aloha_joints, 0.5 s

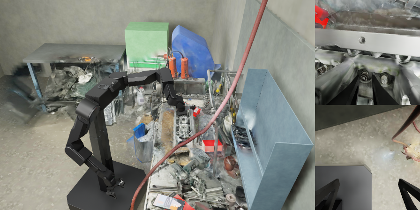R joints 23 8 -3 -79 -7 4 30, 313 -271 -328, 44 0 -90, 0 -100 0, 99. L joints 93 -30 -104 88 110 80 -58, 638 230 113, 15 24 -96, 39 -91 -17, 21. Torso joints 12. Base. Camera 986 -1185 1214, -30 77 -56, 93 37 0
[1.629, -0.519, -1.818, 1.536, 1.916, 1.402, -1.015, 0.21, 0.395, 0.144, -0.046, -1.375, -0.130, 0.070, 0.532, 0.99, 0.012, 0.000, 0.000, 0.000]

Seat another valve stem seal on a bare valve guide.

[1.670, -0.520, -1.831, 1.536, 1.916, 1.406, -1.055, 0.14, 0.395, 0.144, -0.046, -1.375, -0.130, 0.070, 0.532, 0.99, 0.012, 0.000, 0.000, 0.000]
